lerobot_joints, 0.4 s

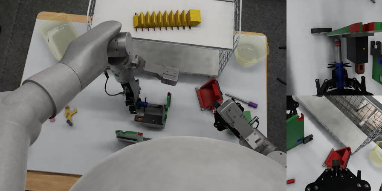R joints -21 12 -1 -98 -23 1 34, 394 -141 110, 70 49 -52, 69 -64 32, 0. L joints -52 12 81 -41 -4 20 -68, 401 86 32, -26 -25 -93, -97 3 26, 16. Camera 96 34 1021, 32 4 -95, 11 -99 0
{"right_j1.pos": -21.2, "right_j2.pos": 11.6, "right_j3.pos": -1.1, "right_j4.pos": -97.9, "right_j5.pos": -23.5, "right_j6.pos": 1.3, "right_j7.pos": 34.4, "right_grip.pos": 0, "left_j1.pos": -51.8, "left_j2.pos": 12.5, "left_j3.pos": 80.5, "left_j4.pos": -41.0, "left_j5.pos": -3.5, "left_j6.pos": 20.1, "left_j7.pos": -68.5, "left_grip.pos": 22}

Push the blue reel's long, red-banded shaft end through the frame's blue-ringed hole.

{"right_j1.pos": -19.6, "right_j2.pos": 12.8, "right_j3.pos": -8.5, "right_j4.pos": -94.4, "right_j5.pos": -30.8, "right_j6.pos": -4.6, "right_j7.pos": 32.7, "right_grip.pos": 0, "left_j1.pos": -51.9, "left_j2.pos": 12.7, "left_j3.pos": 81.2, "left_j4.pos": -41.2, "left_j5.pos": -4.6, "left_j6.pos": 20.1, "left_j7.pos": -68.2, "left_grip.pos": 0}
